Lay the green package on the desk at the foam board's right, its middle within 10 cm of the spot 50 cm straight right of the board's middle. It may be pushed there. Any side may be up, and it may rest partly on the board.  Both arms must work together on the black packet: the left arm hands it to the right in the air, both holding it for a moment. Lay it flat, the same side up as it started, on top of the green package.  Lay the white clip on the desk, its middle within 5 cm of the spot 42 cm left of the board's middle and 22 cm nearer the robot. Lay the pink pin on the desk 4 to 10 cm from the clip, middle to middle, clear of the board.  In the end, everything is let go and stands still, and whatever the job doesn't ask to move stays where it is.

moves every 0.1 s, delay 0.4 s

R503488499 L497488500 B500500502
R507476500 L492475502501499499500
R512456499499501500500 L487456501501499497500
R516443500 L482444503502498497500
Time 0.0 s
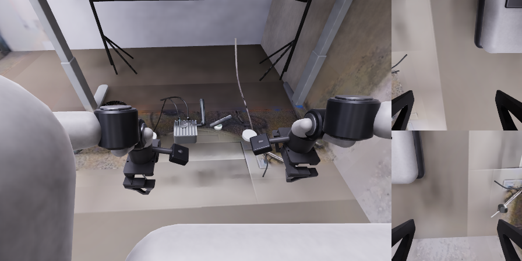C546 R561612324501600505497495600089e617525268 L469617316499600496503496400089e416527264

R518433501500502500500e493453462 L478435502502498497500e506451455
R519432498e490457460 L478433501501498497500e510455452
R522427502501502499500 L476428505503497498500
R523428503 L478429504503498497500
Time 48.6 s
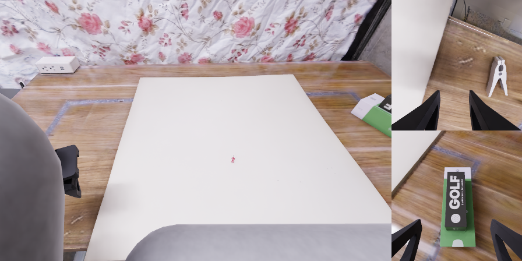C546 R658562338464562570589500546075e613504243 L445589290500600500407500463031e426497221

L571500523499516499500
L570499524499516499500e513523576
L570498524499517499500e525518575
L570495526501517500500
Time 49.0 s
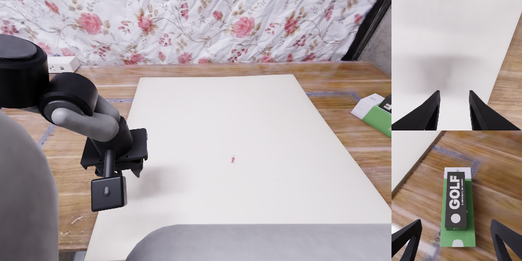C546 R658562338464562570589500546075e613504243 L467588301499600500402500480031e418504238

L571495525501517499500
L566497522500516500500
L563498519499515500500e552510548
L543508510499511499500e539503530
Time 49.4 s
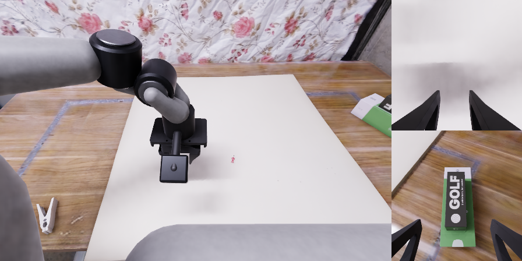C546 R658562338464562570589500546075e613504243 L497590313500600498400500504031e423516271

L523515504500506500500
L506512500500503501500
L501504500
hold
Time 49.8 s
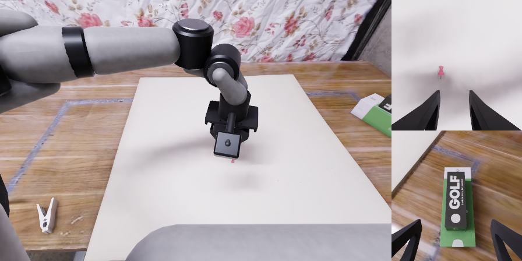C546 R658562338464562570589500546075e613504243 L522590323501600499403501523031e439524293

hold
hold
hold
hold
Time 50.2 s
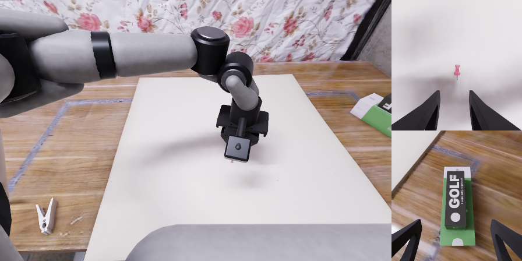C546 R658562338464562570589500546075e613504243 L526593324500600499403501526031e444525297

hold
L498509497
L495518495
L497521495
L499518498
L501511500e502500501
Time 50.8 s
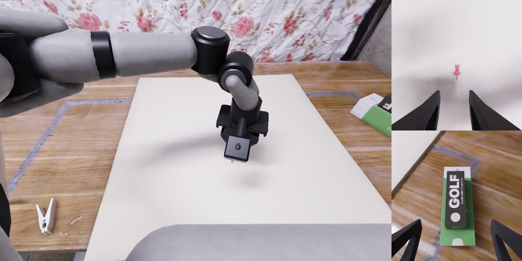C546 R658562338464562570589500546075e613504243 L525594324500600499404500527031e444526297

L500508500e502497500
L501505501
L502503502
L502502502501499499493
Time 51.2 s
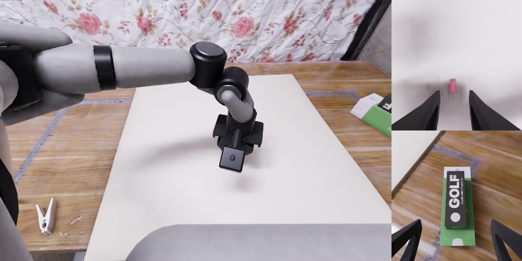C546 R658562338464562570589500546075e613504243 L524600323500600500404500528031e443528297

L501501501500499499493
L500500500500500500486
L501500500500500500486
L500500500500500500489
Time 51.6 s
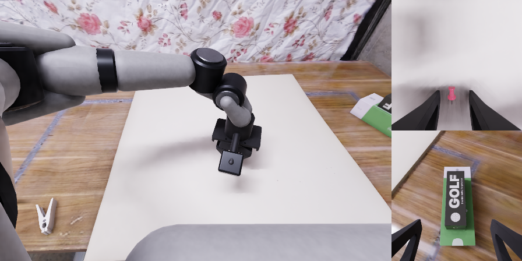C546 R658562338464562570589500546075e613504243 L524603323500600499404500527029e443528297

L500500500500500500493
L500500500500500500495
L500500500500500500495
L500500500500500500495
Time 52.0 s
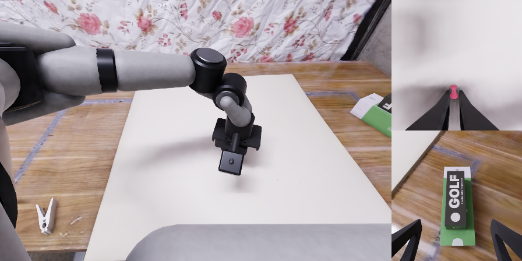C546 R658562338464562570589500546075e613504243 L524603323500600500404500527009e443528297

hold
L501490500
L501481500
L500476499
L500474500
L499484500
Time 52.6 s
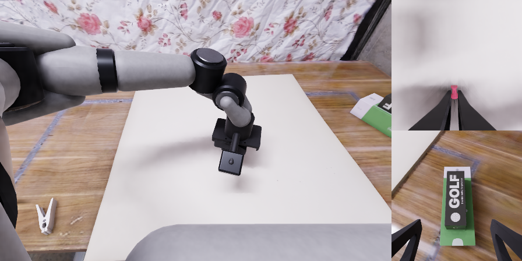C546 R658562338464562570589500546075e613504243 L524603323500600500404500527007e443528297

L499493500
L499497499
L499497499
L499497499
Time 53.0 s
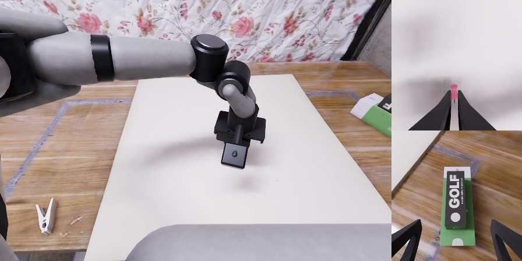C546 R658562338464562570589500546075e613504243 L525596323501600499404501527007e444525296

L500497499
hold
hold
hold
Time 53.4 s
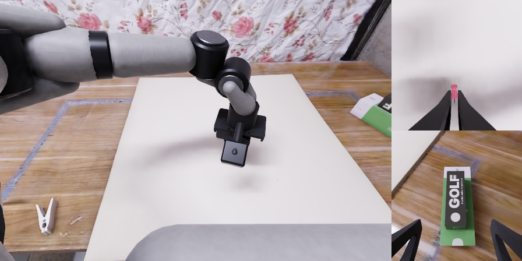C546 R658562338464562570589500546075e613504243 L524595323500600499404500527007e444524296

L489499497500497500494
L478499494500494500494
L461500492500489500494
L450500489500486500494
L440500487500484500494
L436500488501483500494
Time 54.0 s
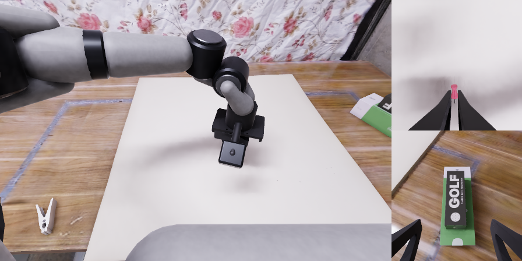C546 R658562338464562570589500546075e613504243 L522594321500600499403500526007e441523293

L434500488501482500494
L434499487501481500494
L434498486501482501494
L434499485500483501494
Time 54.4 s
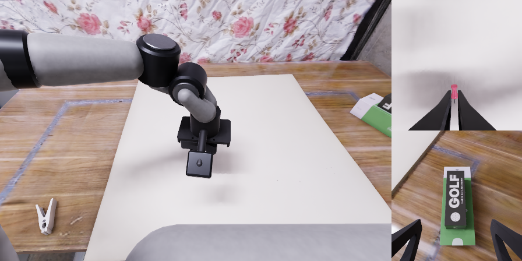C546 R658562338464562570589500546075e613504243 L502594315501600498400501509007e428516278

L435499485501483500494
L435499485501483500494
L434499485501483500494
L434499485501483501494
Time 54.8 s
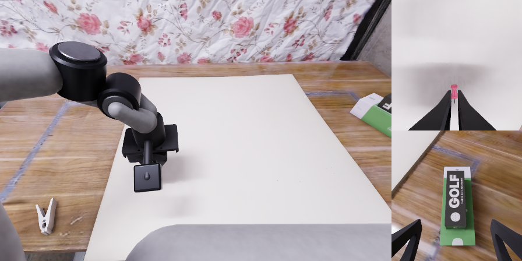C546 R658562338464562570589500546075e613504243 L477594309501600498401500484007e420509254

L441504485500484501494
L449509487500486500494
L471519492500493500494
L490526495
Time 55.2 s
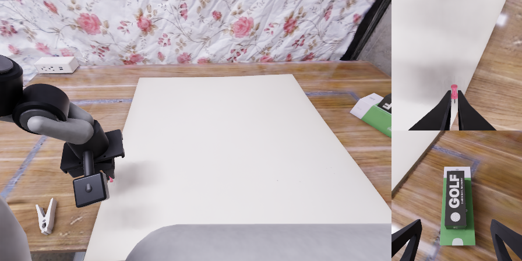C546 R658562338464562570589500546075e613504243 L452594302501600499407501463007e420504235

L501522499
L501515501
L499510501
L499508500
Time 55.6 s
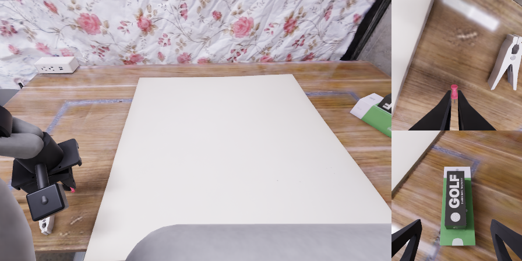C546 R658562338464562570589500546075e613504243 L434597298500600500414500449007e422503227

L498504501500499500521
L498503501500499500521
L498502501500499500516
hold
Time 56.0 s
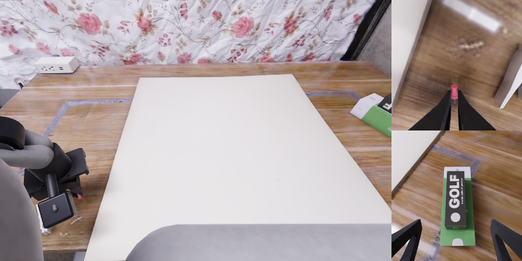C546 R658562338464562570589500546075e613504243 L435604298501600500414500450007e421504230

hold
hold
hold
hold
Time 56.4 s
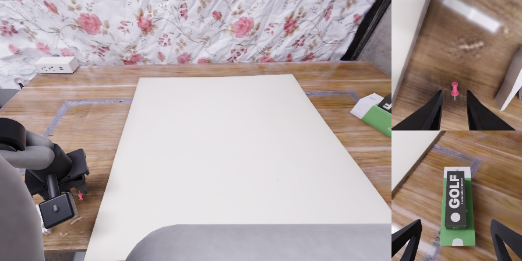C546 R658562338464562570589500546075e613504243 L435604298501600499414500449026e420504231

hold
hold
hold
L500491500
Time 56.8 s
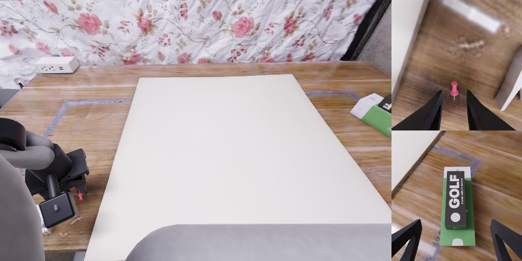C546 R658562338464562570589500546075e613504243 L435604298501600500414500449026e420504231

L500482500
L501468499
L500457501
L500455501
L500457500
L500465500
L500474499
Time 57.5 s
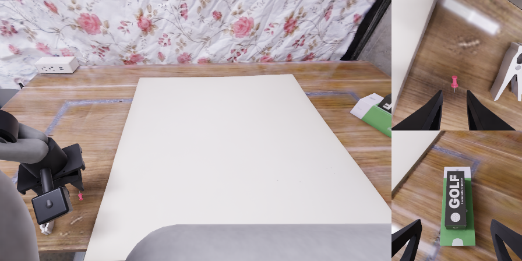C546 R658562338464562570589500546075e613504243 L435597298501600498414500448026e421503228

L500486498
L500493499
L500496499
L500497499
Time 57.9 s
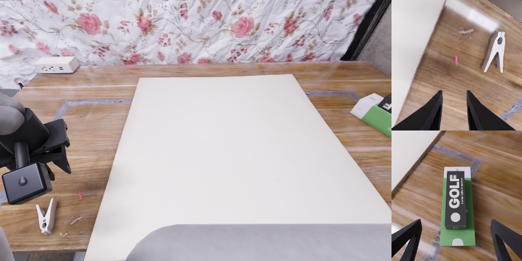C546 R658562338464562570589500546075e613504243 L435583298501600499414501448026e423501222

L500497499
L500497500
L501497500
hold
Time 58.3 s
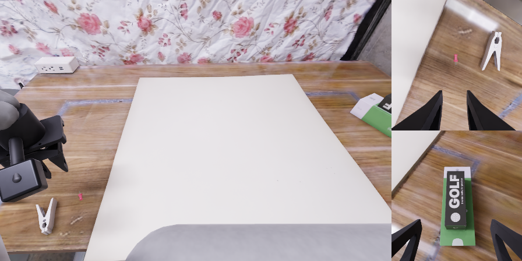C546 R658562338464562570589500546075e613504243 L435581298501600499414501448026e424501222

hold
hold
hold
hold
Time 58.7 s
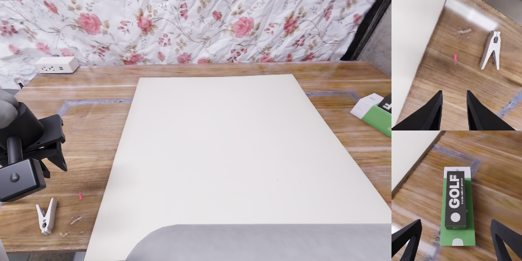C546 R658562338464562570589500546075e613504243 L435581298501600499414500449026e424501221

hold
hold
hold
hold
